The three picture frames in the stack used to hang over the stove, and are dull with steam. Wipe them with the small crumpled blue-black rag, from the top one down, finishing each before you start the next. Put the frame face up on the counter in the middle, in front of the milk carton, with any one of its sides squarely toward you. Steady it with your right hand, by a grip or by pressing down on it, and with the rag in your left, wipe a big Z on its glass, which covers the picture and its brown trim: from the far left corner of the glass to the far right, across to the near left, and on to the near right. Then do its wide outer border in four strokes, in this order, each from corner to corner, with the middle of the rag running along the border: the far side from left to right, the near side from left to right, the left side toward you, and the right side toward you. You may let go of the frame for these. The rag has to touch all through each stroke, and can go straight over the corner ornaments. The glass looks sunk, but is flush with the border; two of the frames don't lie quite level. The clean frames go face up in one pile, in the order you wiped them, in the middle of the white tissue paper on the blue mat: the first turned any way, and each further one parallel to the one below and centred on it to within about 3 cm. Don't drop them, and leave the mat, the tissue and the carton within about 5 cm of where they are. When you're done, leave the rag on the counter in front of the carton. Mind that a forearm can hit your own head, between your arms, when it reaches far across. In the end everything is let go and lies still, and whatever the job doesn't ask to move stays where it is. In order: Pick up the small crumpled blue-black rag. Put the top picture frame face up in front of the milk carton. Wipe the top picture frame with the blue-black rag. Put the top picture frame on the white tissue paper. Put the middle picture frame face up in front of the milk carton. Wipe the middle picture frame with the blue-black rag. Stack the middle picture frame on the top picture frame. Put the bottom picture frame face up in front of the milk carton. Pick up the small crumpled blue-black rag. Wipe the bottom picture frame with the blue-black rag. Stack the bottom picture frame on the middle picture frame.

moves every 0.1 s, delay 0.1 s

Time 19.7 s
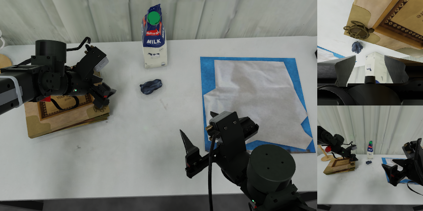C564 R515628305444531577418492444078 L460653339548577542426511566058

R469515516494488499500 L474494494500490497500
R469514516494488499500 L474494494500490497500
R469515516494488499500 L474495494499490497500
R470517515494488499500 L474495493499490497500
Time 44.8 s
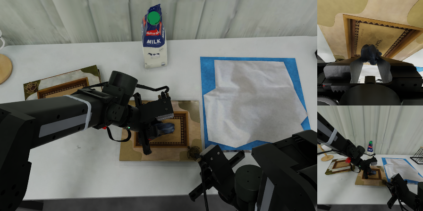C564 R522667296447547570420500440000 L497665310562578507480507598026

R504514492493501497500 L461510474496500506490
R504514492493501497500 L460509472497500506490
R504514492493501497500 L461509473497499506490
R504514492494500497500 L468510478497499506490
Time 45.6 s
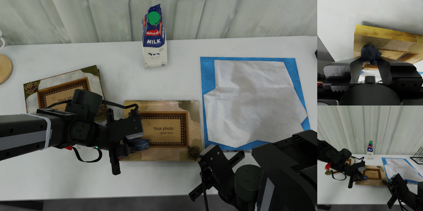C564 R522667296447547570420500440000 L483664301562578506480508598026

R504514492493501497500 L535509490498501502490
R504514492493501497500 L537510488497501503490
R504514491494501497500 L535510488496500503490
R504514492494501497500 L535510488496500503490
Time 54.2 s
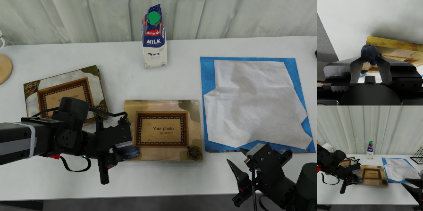C564 R543652291447548570420500440042 L477664295561579506479508598026

L534508491498502500490
L535508490497501501490
L536508490497500502490
L535508491497499503490
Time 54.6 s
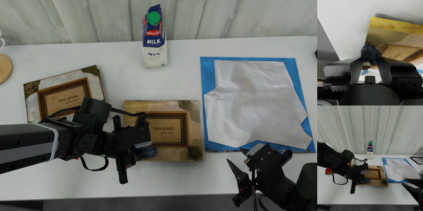C564 R543652291447548570420500439042 L490664295562578506482507598026

L535509492497499503490
L535509492497499503490
L534509492498499504490
L534509491498499504490
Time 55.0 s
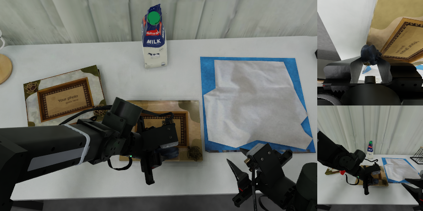C564 R543652291447548570420500439042 L506664295562578505482508598026

L534510492498499504490
L534510492498499503490
L529510492498499503490
L526510492497500504490
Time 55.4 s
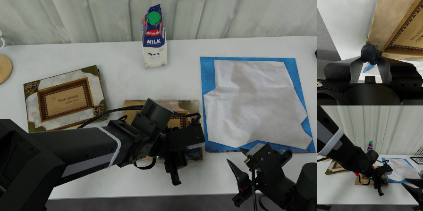C564 R543652291447548570420500439042 L520664294562578506482507598026

L513500498499499503490
L501490503501499501490
L484489514
L476490524
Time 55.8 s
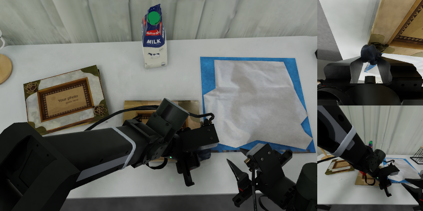C564 R543652291447548570420500439042 L523661295561579506481507598026

L473496523
L474498521
L475499520
L476501519
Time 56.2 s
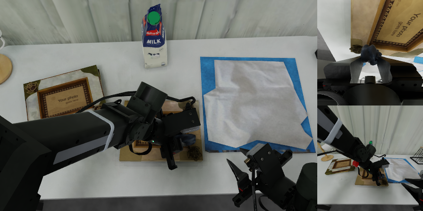C564 R543652291447548570420500439042 L512659305561579507480507598026

L474504519
L474504520
L476503519
L475504519
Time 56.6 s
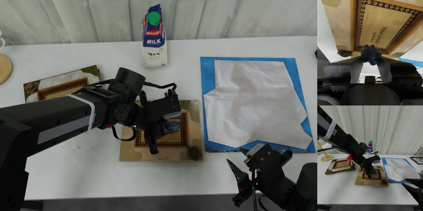C564 R543652291447548570420500439042 L501660314561579508479507598026

L474504519
L476504517
L475504518
L474504519
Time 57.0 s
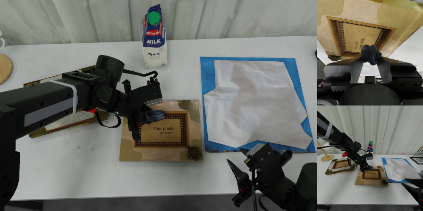C564 R543652291447548570420500439042 L492660322561579508479506598026

L476504517
L476507516
L475510517
L476510516
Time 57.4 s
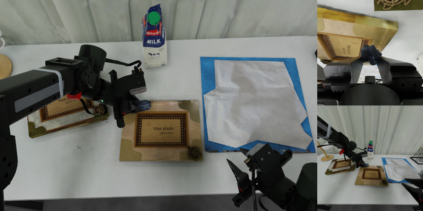C564 R543652291447548570420500439042 L482662330561579508480506598026

L485514506498501501490
L495517497
L500517493497502502490
L497515494497501503490
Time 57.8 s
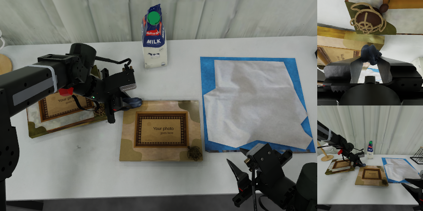C564 R543652291447548570420500439042 L477665332561579507479508598026

L497509481498501503490
L497508466497500502490
L497508459495501503490
L497507458495501503490
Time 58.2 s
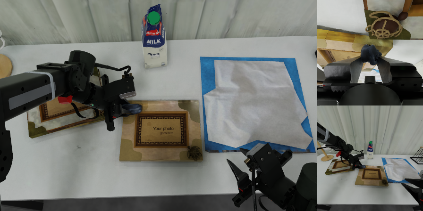C564 R543652291447548570420500439042 L477666325561579507480507598026

L497507455495500503490
L496507453496500503490
L496507454496500503490
L495507454496500504490
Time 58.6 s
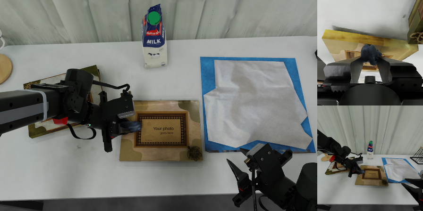C564 R543652291447548570420500439042 L477665310562578506481508598026

L495507453496500504490
L494507454496500504490
L494507455496499504490
L498497477498500502490
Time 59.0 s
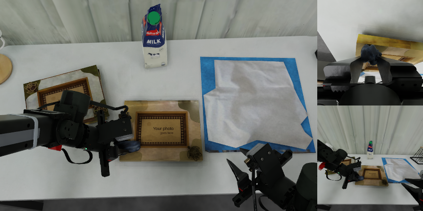C564 R543652291447548570420500439042 L477664296562579506481508598026

L501487500501500500490
L513487516
L525490522
L528496517
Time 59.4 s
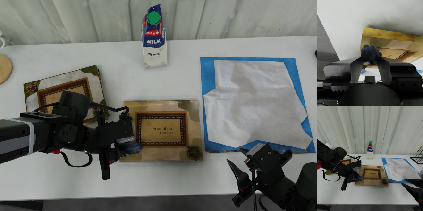C564 R543652291447548570420500439042 L480660299562578507481506598026

L526501516
L526503519
L525505517
L525505517
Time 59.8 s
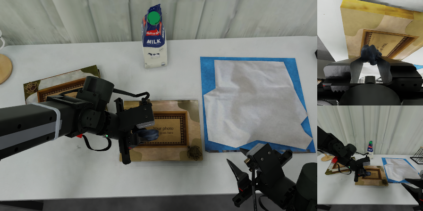C564 R543652291447548570420500439042 L492659307562578507482506598026

L527505519
L525504517
L526505516
L526506518
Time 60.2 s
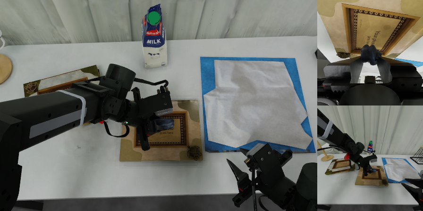C564 R543652291447548570420500439042 L502660315562578507481507598026

L525506517
L525506517
L527506519
L525506516
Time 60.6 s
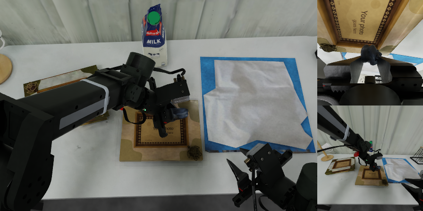C564 R543652291447548570420500439042 L511660323562578507481506598026

L525509515
L526513517
L524514516
L511518506498500503490
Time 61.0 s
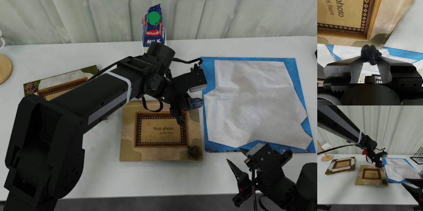C564 R543652291447548570420500439042 L522662331562578507481506598026

L501520499498499503490
L494520497498499504490
L494517497499499504490
L495512483498499503490
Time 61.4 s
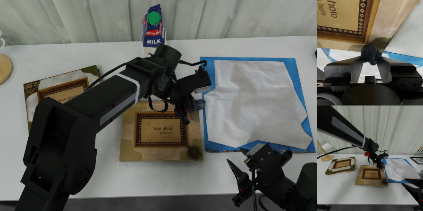C564 R543652291447548570420500439042 L524666331561579505481508598026

L495510468497499503490
L496510461496500504490
L498510458496501503490
L496509456497500503490
